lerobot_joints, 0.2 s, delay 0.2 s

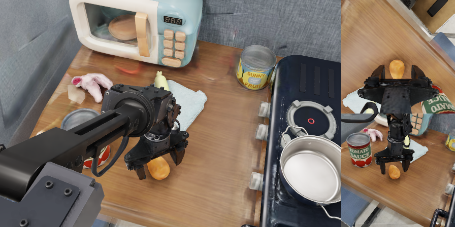R joints -1 4 37 1 51 -49, 248 -5 42, -1 1 -100, -72 69 1, 52. Camera -5 -120 576, 53 20 -82, 35 -94 0
{"j1.pos": -1.4, "j2.pos": 3.5, "j3.pos": 37.3, "j4.pos": 1.3, "j5.pos": 51.2, "j6.pos": -48.6, "grip.pos": 97}

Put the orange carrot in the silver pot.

{"j1.pos": -1.7, "j2.pos": 6.6, "j3.pos": 37.7, "j4.pos": 1.6, "j5.pos": 48.7, "j6.pos": -49.0, "grip.pos": 100}
